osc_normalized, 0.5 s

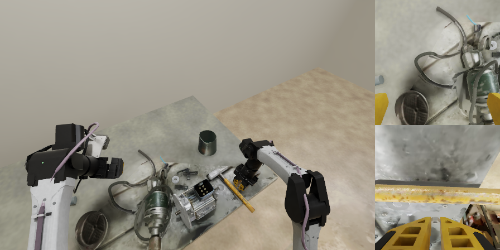R 357 -172 61, -21 23 -95, -75 -66 1, 7. L 279 354 319, 50 -1 -87, -2 -100 0, 94. Camera -42 67 874, 69 1 -72, 4 -100 2

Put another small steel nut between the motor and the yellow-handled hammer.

[-0.173, 0.156, -0.103, -0.065, -0.073, 0.321, 0.90, 0.000, 0.000, 0.000, 0.000, 0.000, 0.000, -1.00]
